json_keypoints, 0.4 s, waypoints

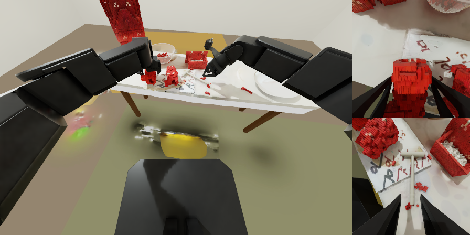R 676 -135 70, 32 43 -84, 81 -59 0, 38. L 710 167 40, 32 6 -95, 15 -99 -1, 77. Base. Camera 219 27 397, 50 -1 -87, 0 -100 1
{"right": {"points": [638.4, -187.5, 171.5, 652.8, -118.3, 70.2, 700.1, -152.6, 70.4]}, "left": {"points": [671.9, 160.7, 153.5, 717.9, 119.6, 39.7, 702.9, 215.3, 40.3]}, "base": [0.0, 0.0, 0.000]}

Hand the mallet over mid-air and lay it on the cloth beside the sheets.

{"right": {"points": [638.0, -191.6, 169.7, 652.8, -122.9, 68.1, 699.7, -157.4, 68.3]}, "left": {"points": [674.3, 160.5, 161.3, 722.1, 118.8, 48.4, 707.0, 215.1, 48.5]}}
